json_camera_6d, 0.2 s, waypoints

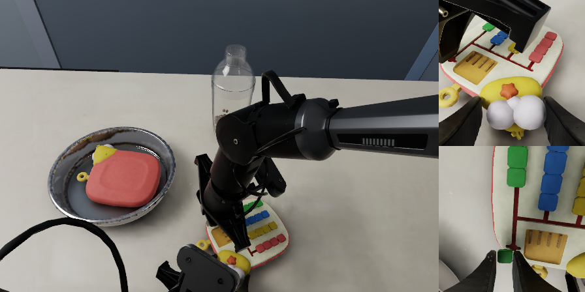R -14 124 523, -24 56 79, 41 80 -44, 13. L 13 203 474, 44 -17 88, 85 40 -34, 55. Camera 509, 4 -68 -73
{"right": {"position": [-0.014, 0.124, 0.523], "rotation": [0.879, -0.222, 0.422, 0.411, 0.800, -0.437], "gripper": 0.013}, "left": {"position": [0.013, 0.203, 0.474], "rotation": [0.300, -0.900, -0.317, 0.848, 0.404, -0.342], "gripper": 0.055}}

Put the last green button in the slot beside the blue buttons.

{"right": {"position": [-0.006, 0.133, 0.522], "rotation": [0.879, -0.222, 0.421, 0.415, 0.792, -0.448], "gripper": 0.000}, "left": {"position": [0.013, 0.203, 0.474], "rotation": [0.301, -0.899, -0.317, 0.848, 0.404, -0.342], "gripper": 0.014}}
